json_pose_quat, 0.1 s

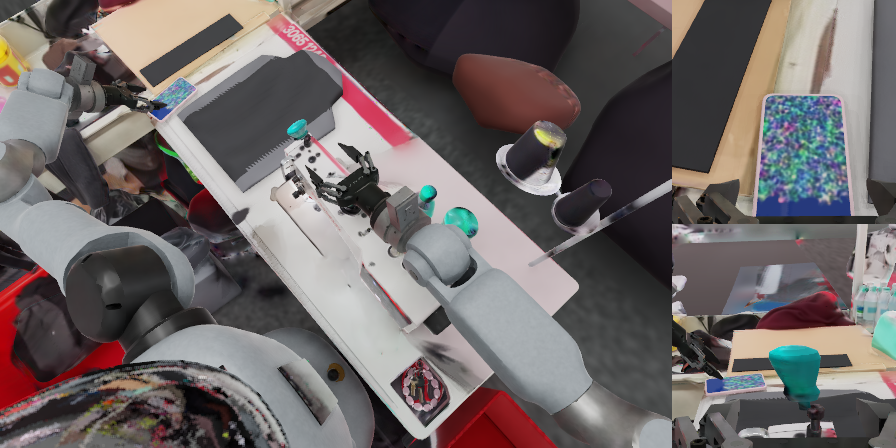R 356 302 394, 4 96 -26, 100 -4 1, 76. L 212 884 124, 67 15 -73, 21 -98 -1, 84. Camera 118 -10 1069, 23 27 -94, 76 -65 0
{"right": {"position": [0.356, 0.302, 0.394], "rotation": [0.420, -0.571, -0.552, -0.439], "gripper": 0.076}, "left": {"position": [0.212, 0.884, 0.124], "rotation": [0.042, -0.924, -0.096, -0.367], "gripper": 0.084}}

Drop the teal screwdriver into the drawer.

{"right": {"rotation": [0.419, -0.571, -0.553, -0.439], "gripper": 0.075}, "left": {"position": [0.213, 0.879, 0.131], "rotation": [0.040, -0.925, -0.093, -0.367]}}
